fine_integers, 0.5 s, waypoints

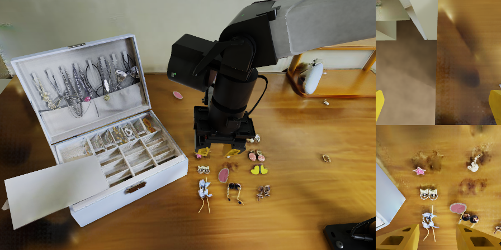R 173 -113 77, 4 4 -100, -9 -100 -4, 32. L 270 445 304, 46 -1 -89, 0 -100 1, 94. Camera -119 -15 453, 69 -10 -71, -9 -99 4
17283,-11259,7678,-30955,1334,-666,3216,27027,44476,30384,30408,68,7415,9400

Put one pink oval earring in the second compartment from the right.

16310,-14026,5428,-31468,2787,-1520,3264,27025,44485,30386,30406,78,7437,9400
